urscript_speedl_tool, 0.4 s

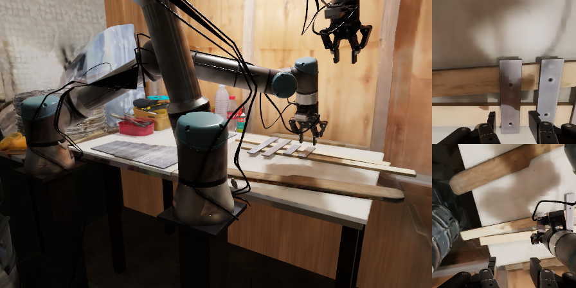R 384 20 942, 23 94 26, -74 0 68, 46. L 355 328 1134, 18 94 29, -85 0 53, 46. Camera 385, 0 29 96, 100 0 0

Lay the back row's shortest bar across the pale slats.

speedl(in_tool([0.000, 0.000, 0.000, 0.00, 0.00, 0.00]), a=5) # right
rq_move(122) # right
speedl(in_tool([-0.003, 0.061, -0.088, 0.00, 0.00, 0.00]), a=5) # left
rq_move(122) # left
